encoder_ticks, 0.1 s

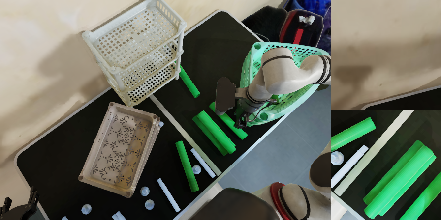R joints 24 52 -104 -121 -91 -98 188, 198 -320 191, -5 -2 -100, 68 -73 -3, 35. L joints -9 -112 44 115 128 90 -149, 423 335 249, 79 -21 -58, -27 -96 -2, 63. Camera 190 5 908, 25 -21 -95, -64 -77 0
2326,2640,864,667,1013,937,4184,35,1944,771,2553,3355,3506,3076,355,63

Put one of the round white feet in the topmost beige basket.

2386,2691,822,641,1003,930,4202,34,1944,771,2553,3355,3506,3076,355,63
